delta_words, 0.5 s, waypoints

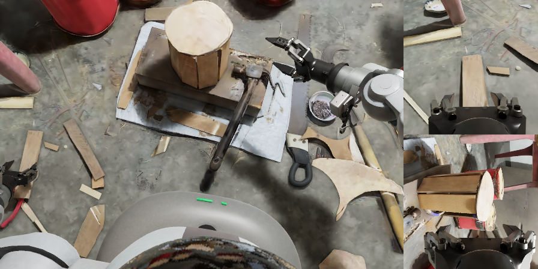R 173 887 430, -72 42 55, -33 -91 26, 95. L -566 1216 204, -6 82 58, 99 13 -8, 68. Camera 1265, 0 97 24, 100 0 0

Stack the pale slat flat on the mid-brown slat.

R right 0 open 1 L left 1 down 31 away 5 tipaway 0 open 1
